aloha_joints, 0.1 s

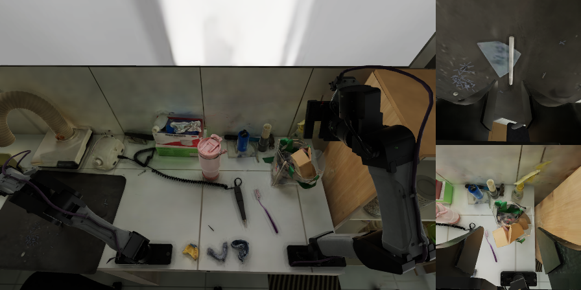R joints 20 76 116 -76 17 11, 276 -254 424, 83 -1 -55, 0 -100 1, 87. L joints 68 122 98 -57 7 35, 158 698 67, 17 10 -98, 53 -85 0, 38. Camera -159 34 956, 57 1 -82, 1 -100 -1
[1.186, 2.123, 1.717, -1.002, 0.124, 0.615, 0.44, 0.358, 1.330, 2.033, -1.325, 0.304, 0.196, 1.00]

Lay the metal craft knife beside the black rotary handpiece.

[1.178, 2.133, 1.696, -0.956, 0.117, 0.607, 0.44, 0.358, 1.330, 2.033, -1.325, 0.304, 0.196, 1.00]
